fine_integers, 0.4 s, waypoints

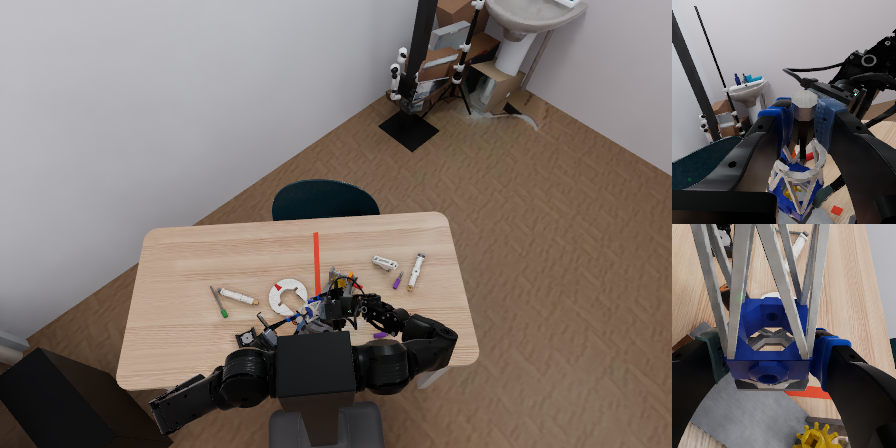R 234 -2 170, 26 83 -50, 88 1 47, 48. L 163 49 285, 53 -80 28, -76 -59 -26, 16. Camera -162 -38 1334, 50 -3 -86, -8 -100 -1
23392,-204,16969,-14882,-19637,-13373,4788,16287,4867,28485,13009,-9523,20073,1586

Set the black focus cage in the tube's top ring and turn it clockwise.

23405,-115,17111,-14826,-19650,-13410,304,16856,4477,27926,12859,-9520,19949,0
